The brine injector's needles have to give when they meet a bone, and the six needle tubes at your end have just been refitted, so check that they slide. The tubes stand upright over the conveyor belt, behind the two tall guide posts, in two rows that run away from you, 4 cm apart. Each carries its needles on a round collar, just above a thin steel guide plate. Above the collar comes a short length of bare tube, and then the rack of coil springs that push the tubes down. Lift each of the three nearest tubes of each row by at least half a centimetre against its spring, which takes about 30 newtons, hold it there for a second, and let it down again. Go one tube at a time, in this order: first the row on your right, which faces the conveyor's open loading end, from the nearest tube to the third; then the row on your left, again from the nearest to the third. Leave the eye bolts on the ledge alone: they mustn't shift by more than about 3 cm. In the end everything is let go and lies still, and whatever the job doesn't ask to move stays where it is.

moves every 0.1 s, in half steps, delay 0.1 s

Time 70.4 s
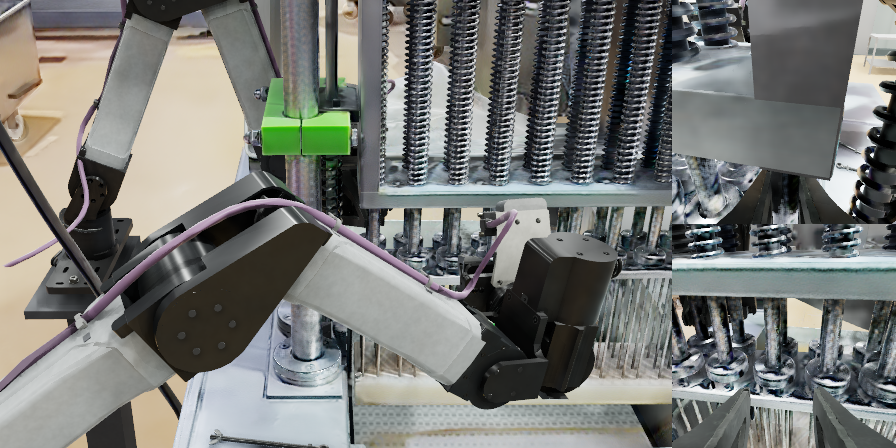C526 R539602442482503598598502518032 L513603462521503402402498479013

L500482500498500498490
L498466500497502496490
L498466500
L498468500
L498468500
L500468500
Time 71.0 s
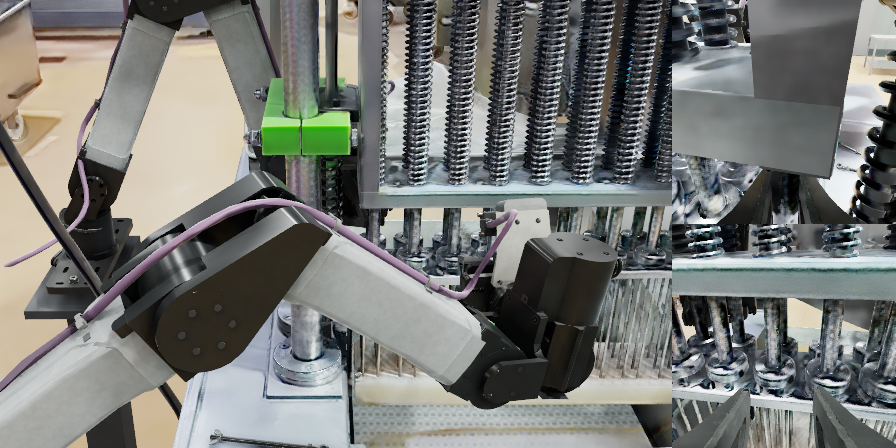C526 R539602442482503598598502518032 L513603462521502402402498479013

L498468500
L498468500
L500468500
L500470500
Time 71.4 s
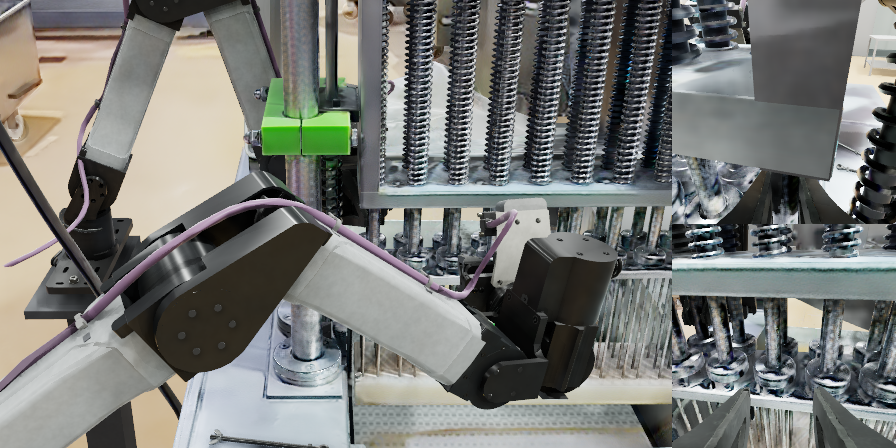C526 R539602442482503598598502518032 L513602462521502402402498479013

L500472500
L500474500
L500476500
L500476500
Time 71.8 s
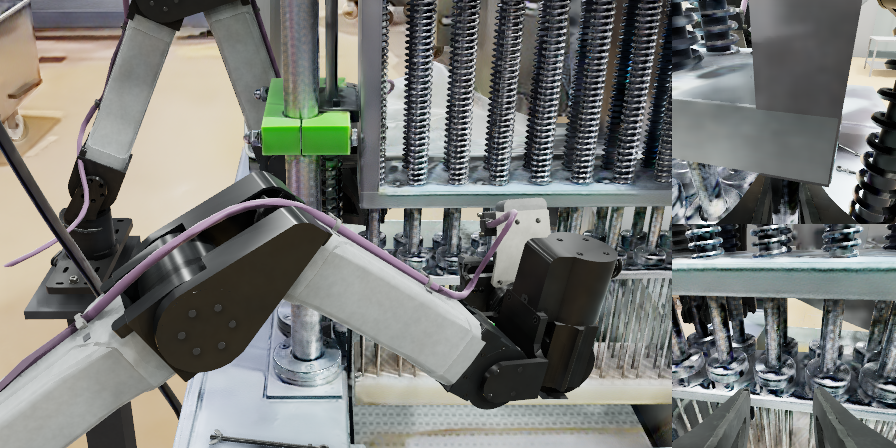C526 R539602442482503598598502518032 L513602462522502402402498478013

L500478500
L500478500
L500480500
L500480500
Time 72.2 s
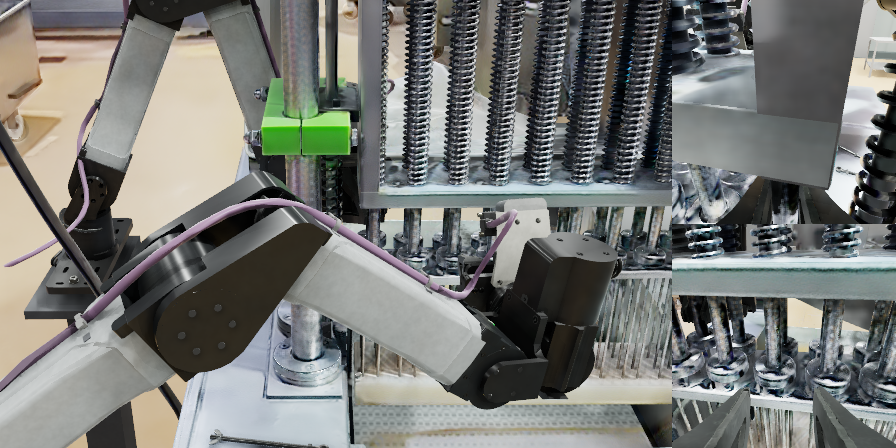C526 R539602442482503598598502518032 L513602462522502402402497478013

L500482500
L500482500
L500482500
L500482500
L500482500
L500482500
L500482500
L500482500
L500482500
L500462500500500486490
L500444500500500474490
L500434500500500470490
L500428500501500464490
L500430500501500464490
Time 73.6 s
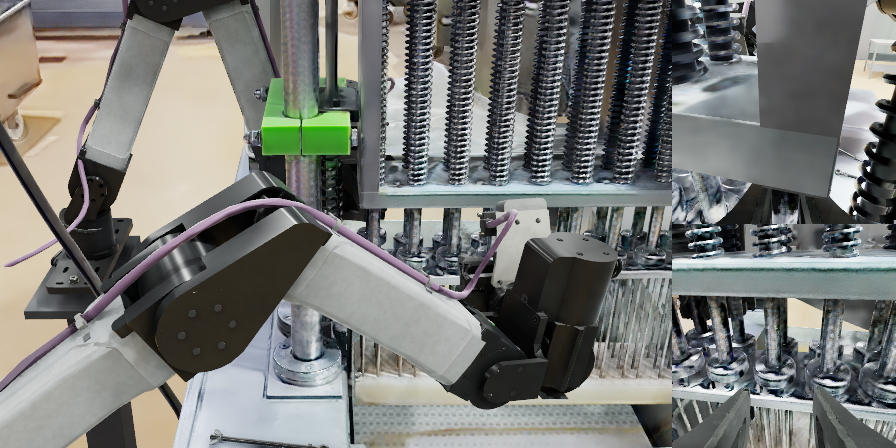C526 R539602442482503598598502518032 L513601462522501402402496478013

L500432500501500464490
L500440500502500468490
L500448500502502470490
L500454500502502472490
